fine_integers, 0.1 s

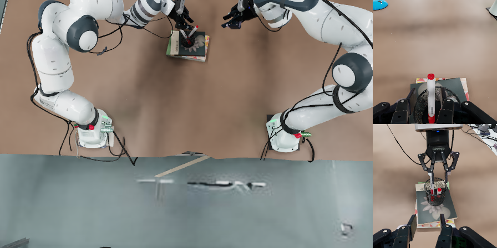R 454 -167 282, 10 70 -71, 99 -15 -1, 39. L 509 3 180, -8 -70 -70, -99 12 0, 40. Camera -298 11 1268, 23 0 -97, 2 -100 0
45420,-16718,28158,-19126,-16313,-7853,3934,50944,341,17950,16341,-18478,6821,3964

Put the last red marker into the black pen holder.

45402,-16725,28159,-19141,-16302,-7842,3971,51232,3732,21386,16313,-18507,6780,3951
